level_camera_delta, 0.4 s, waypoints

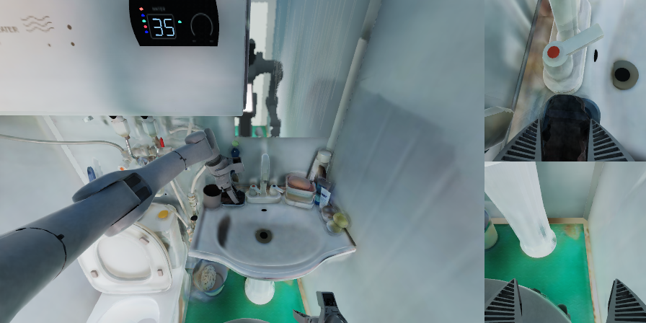R 264 847 256, 1 87 49, 100 -1 -1, 119. L -31 583 617, 31 93 18, 14 14 -98, 59. Base. Camera 744, 0 54 84, 100 0 0

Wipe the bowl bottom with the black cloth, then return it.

R500500500500500500499 L497499502500499500488 B500500500
